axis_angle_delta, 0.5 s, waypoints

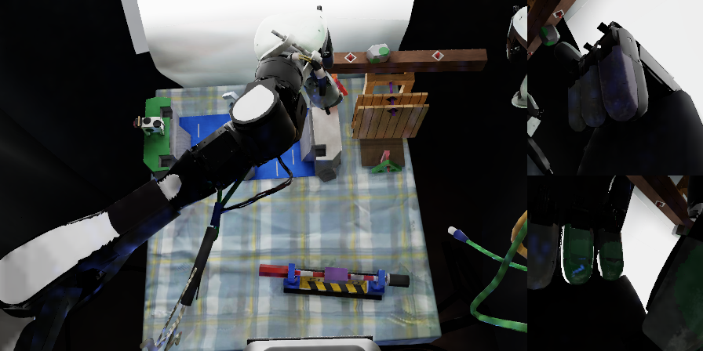R 586 -338 227, 3 47 -88, -100 1 -2, 55, tips 49 117 68, 57 40 75, 29 84 -6, 46 77 -14, 60 74 -27. L 575 -56 252, 8 -67 -74, 100 8 3, 37, tips 24 -102 80, 28 -43 85, 19 -76 9, 36 -75 -1, 51 -74 -12. Camera 165 -7 924, 36 6 -93, 1 -100 -6

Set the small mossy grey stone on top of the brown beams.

right position: 0.0 0.0 0.0; rotation: -0.56 0.31 -0.77 0.1; gripper: 6.0; thumb: 0.0 -0.1 0.0; index: 0.0 0.0 0.0
left position: -0.1 0.2 0.0; rotation: -0.92 -0.04 0.38 0.2; gripper: 4.2; thumb: 0.0 0.0 0.0; index: 0.0 -0.1 0.0; little: 0.0 0.0 0.0
